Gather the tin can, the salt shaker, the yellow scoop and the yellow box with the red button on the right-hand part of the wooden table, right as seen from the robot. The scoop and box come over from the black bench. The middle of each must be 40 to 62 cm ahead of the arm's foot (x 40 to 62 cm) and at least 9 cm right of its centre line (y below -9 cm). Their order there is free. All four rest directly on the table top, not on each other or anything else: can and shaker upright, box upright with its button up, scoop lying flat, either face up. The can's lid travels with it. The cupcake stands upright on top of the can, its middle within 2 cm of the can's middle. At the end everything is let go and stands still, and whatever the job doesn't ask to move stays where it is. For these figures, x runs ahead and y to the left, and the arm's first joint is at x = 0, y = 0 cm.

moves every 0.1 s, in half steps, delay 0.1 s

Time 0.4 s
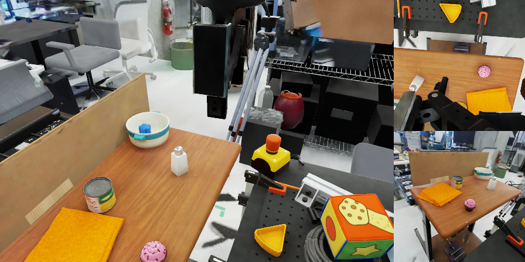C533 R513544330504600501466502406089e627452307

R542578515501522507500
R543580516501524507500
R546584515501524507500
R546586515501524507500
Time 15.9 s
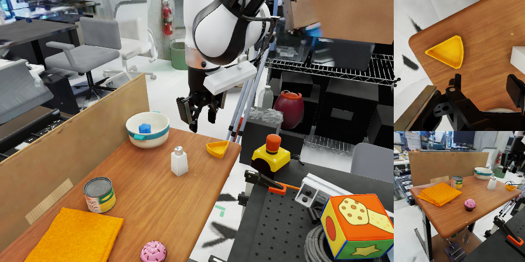C533 R506600407500600502424501435060e578460349

R443488441494502499500
R448494452494502499500
R457498461495502497500
R462502469495502497500
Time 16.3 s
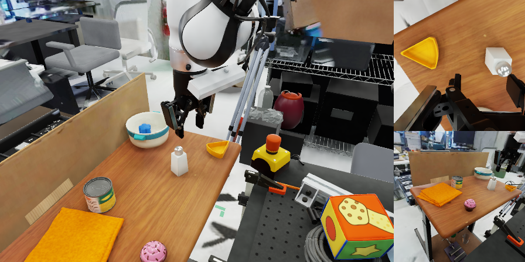C533 R498599398499600502424501434060e576459347

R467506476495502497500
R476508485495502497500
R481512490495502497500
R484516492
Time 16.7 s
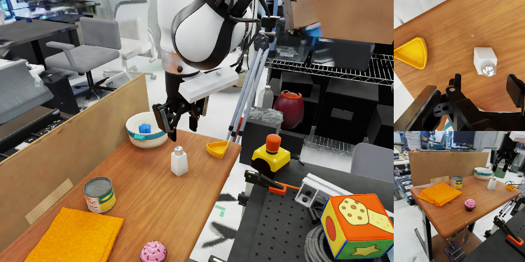C533 R494599395499600502424500435060e575460346

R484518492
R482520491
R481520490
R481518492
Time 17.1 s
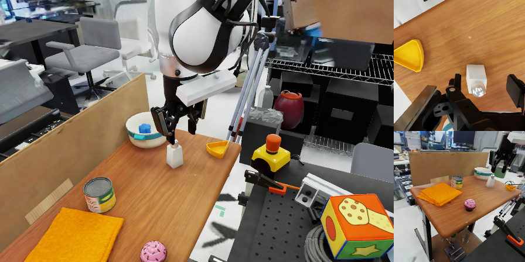C533 R493600394499600501424500436060e574460347

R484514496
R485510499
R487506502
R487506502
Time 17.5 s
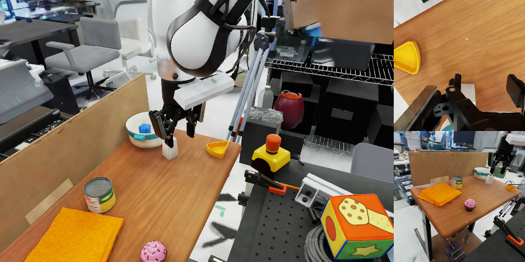C533 R492602393500600501424500436060e573461347

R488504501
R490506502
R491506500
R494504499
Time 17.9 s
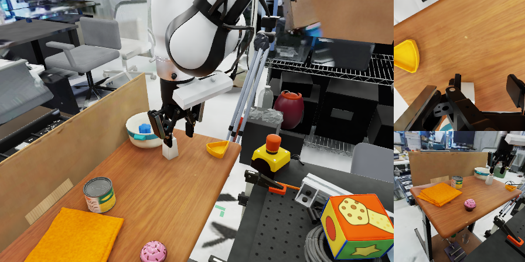C533 R492602393499600501424500436060e572462348

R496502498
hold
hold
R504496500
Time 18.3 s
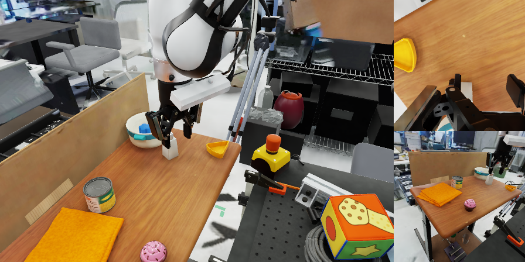C533 R490603393500600500424500435060e571462349

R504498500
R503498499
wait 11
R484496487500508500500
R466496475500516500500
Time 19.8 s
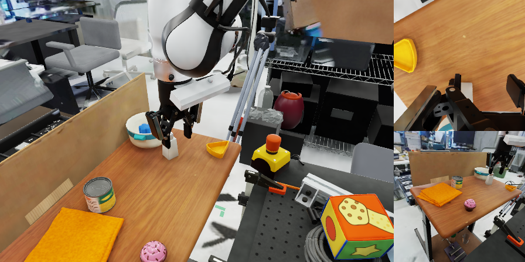C533 R491603393500600500423500436060e571462349

R440496459500524500500
R422496450500530500500
R416500449500532500500
R411506450500534500529
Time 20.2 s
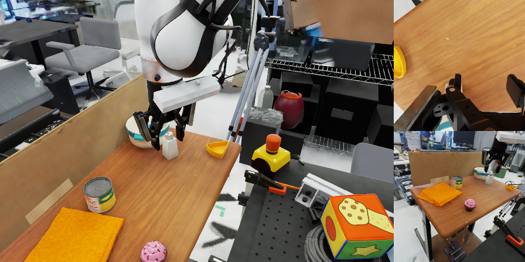C533 R484600387500600500416500445060e569463347

R409514454498534499529
R407518458498536499526
R430520474498526499516
R430520474498528499506
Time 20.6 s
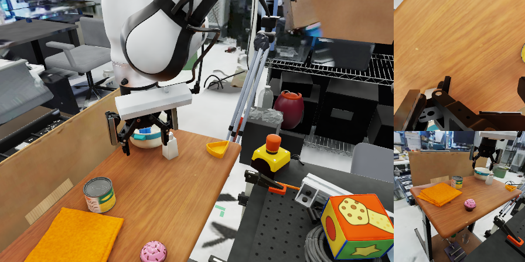C533 R472599379499600501409500460087e564465345

R426520472498530499500
R415520464498534499500
R430520470498526499500
R431524468498524499500
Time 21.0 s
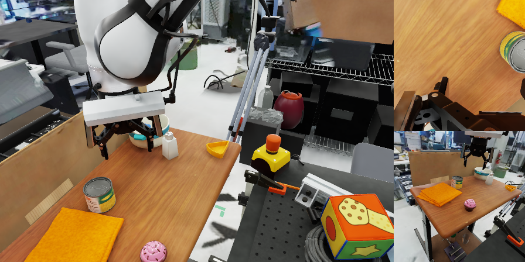C533 R463599373499600501404500473089e559468344

R437526473498524499500
R440526477498524499500
R443524479496522498500
R451524481496518498500
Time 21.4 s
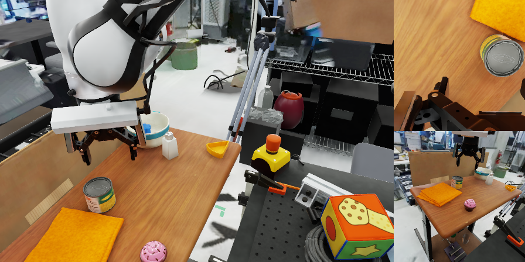C533 R455600368499600501401500484089e554471343

R463522489496512498500
R469524490498512499500
R472526492498510499500
R475528491498510499500
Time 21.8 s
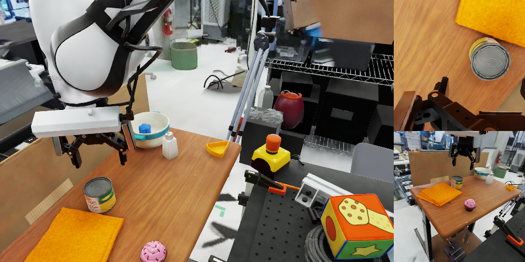C533 R450601366500600501400500490089e551474343

R476528490496510498500
R476528490496510498500
R473528490496510498500
R477526492498508499500
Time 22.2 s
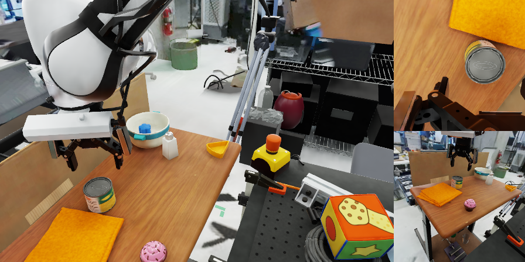C533 R448602365500600501400500494089e549476342

R482524495
R488522498
R489520499
R491518500
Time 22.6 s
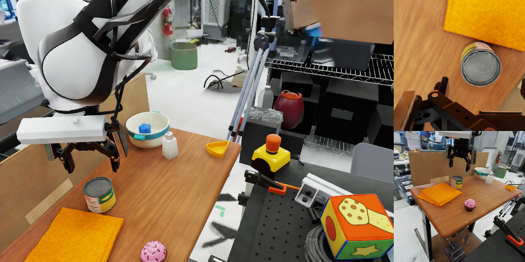C533 R447603364500600501400500496089e548477342

R491518500
R492516498
R494512499
R496506498
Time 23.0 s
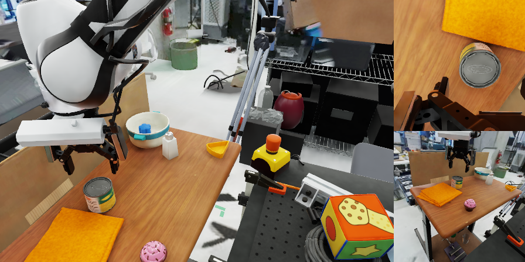C533 R446604364500600501400500498089e547478342

hold
hold
R502496501
R502498501
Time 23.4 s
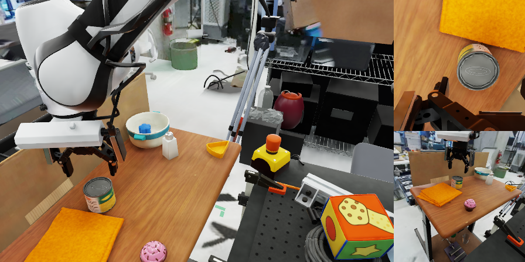C533 R445605364500600500400500498089e546479342

R504498500
R504498500
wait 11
R504518500
R506538501
R504560502
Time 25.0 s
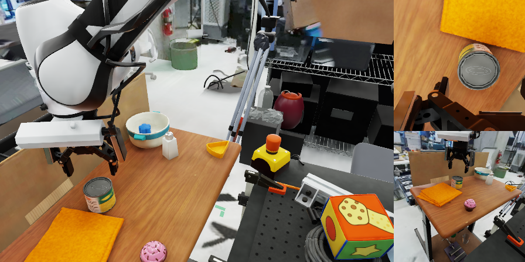C533 R446606364501600500400501497089e546479342

R496578503
R487582502
R483582502
R480568503
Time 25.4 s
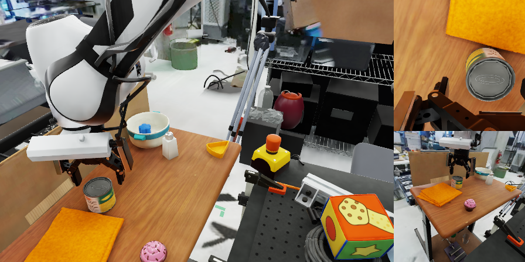C533 R449613364503600499400503498089e544481343

R478554504502498505500
R475536505503498506500
R474524507503498506500
R474516507504498505493
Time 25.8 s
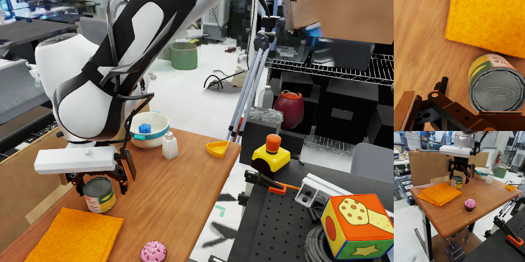C533 R449620364502600498400502498089e542484344

R474514507504498505493
R474514507504498505460
R475514505504498505460
R478514507503498504460
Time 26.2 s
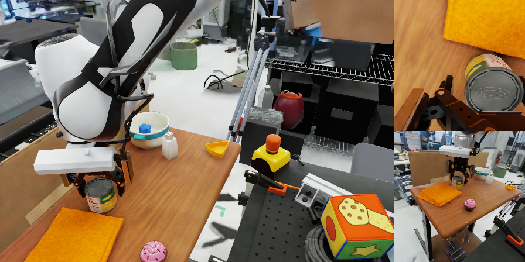C533 R449620364502600499400502498074e542485344

R484514505504500502460
R491512504502500501460
R495512502502500501460
R498500499500502500460
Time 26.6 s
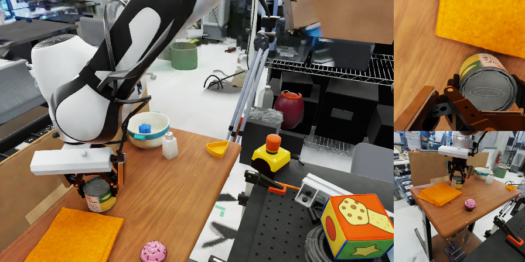C533 R446620364500600500400500496064e541486344

R500490500
R501470498
R503448499
R505436498
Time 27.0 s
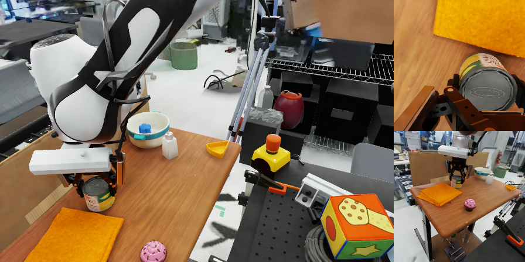C533 R445619365500600500400500496064e541486344

R511430497
R517440493
R522454489
R523468487496502495490
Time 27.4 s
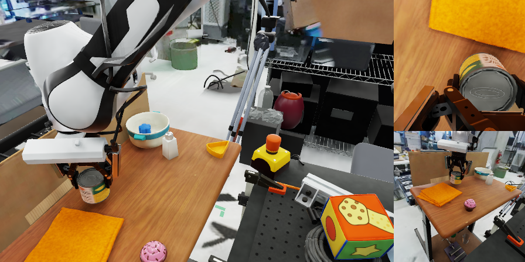C533 R443614366498600502400498496064e542484343

R524476485496502495490
R525478486496502495490
R525478486496502495490
R523478487496502495490
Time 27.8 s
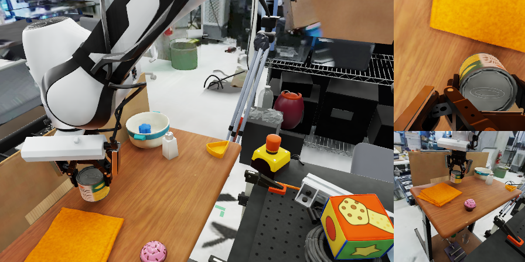C533 R444613366499600501400499496064e543483343

R519482490
R514488494
R510496498
R504502500
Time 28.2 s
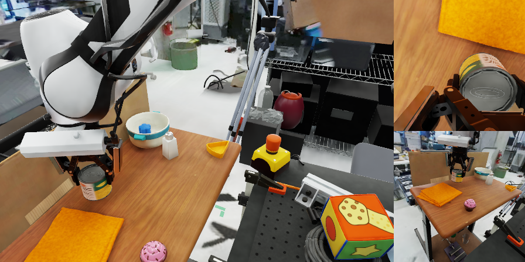C533 R446610364500600500400500497064e544481342

R500504500
R496504500
R493504501
R493502501
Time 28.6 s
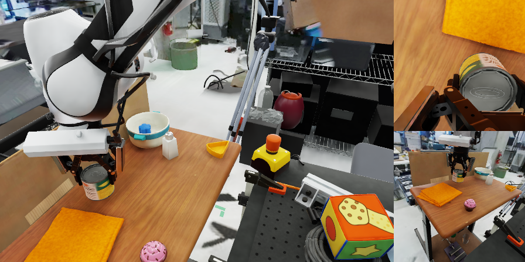C533 R447610364501600500400501497064e545480343

R493502501
R493502501
R493502501
R493502501
R494502503
R494502503
R494502503
R494502503
R495504502
R495504502
R496504503
R497504501
hold
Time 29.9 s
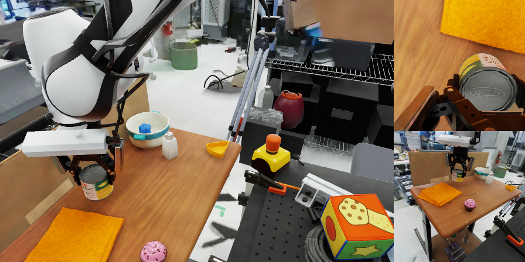C533 R446610364500600500400500497064e545481343

hold
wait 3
R516490508
R535482516
R559478529
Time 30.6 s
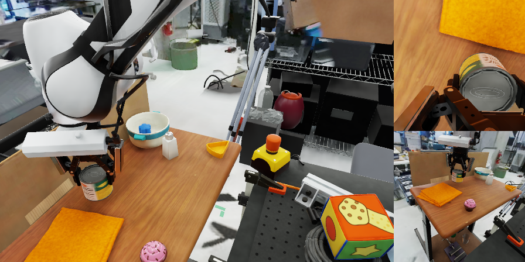C533 R446610365500600500400500497064e545481343

R584474538
R597474535
R608476535
R613478530
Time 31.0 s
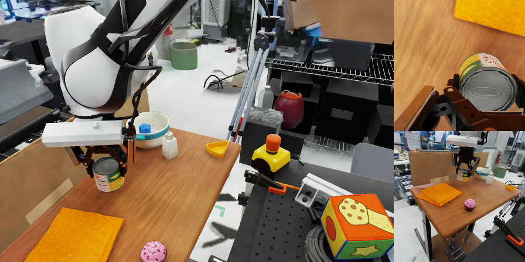C533 R453609371500600499400500497064e549477345

R617480530
R594480518
R594482518
R596484519
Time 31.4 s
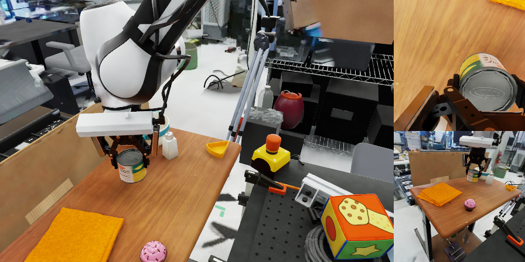C533 R465608377500600499400500497064e555472346

R607488525
R588488517
R591488521
R593490522
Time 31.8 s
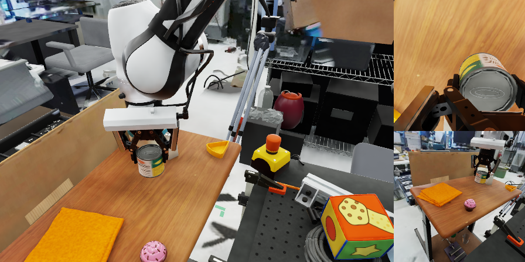C533 R476609382500600499400500497064e560468347

R602492525
R585490518
R587492519
R592494519
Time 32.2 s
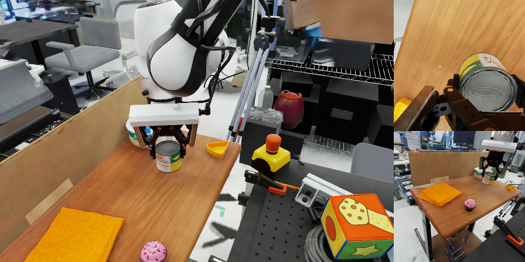C533 R486610387501600499400500497064e564466347

R601498524
R582496516
R582504516
R575508512
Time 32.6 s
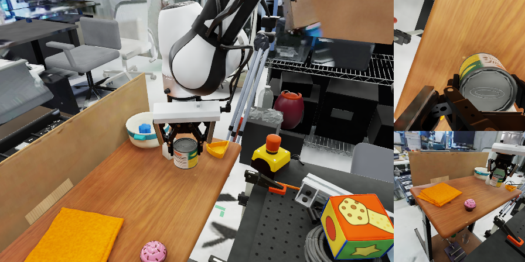C533 R497611392501600499400501497064e568464348

R573510512
R560506507
R546512502
R534514495
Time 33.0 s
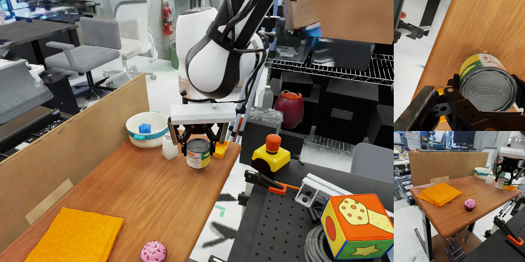C533 R504614396500600499400500498064e570464350

R526518493
R523522492
R519518494
R516518495
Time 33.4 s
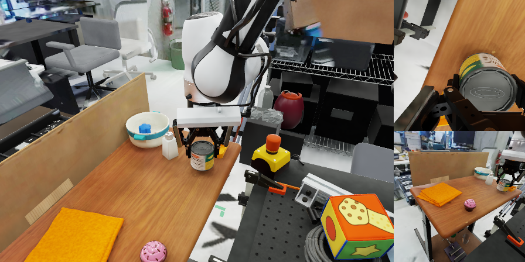C533 R507617396500600499400500498064e570464351

R514516496
R514516496
R514516494
R515516492
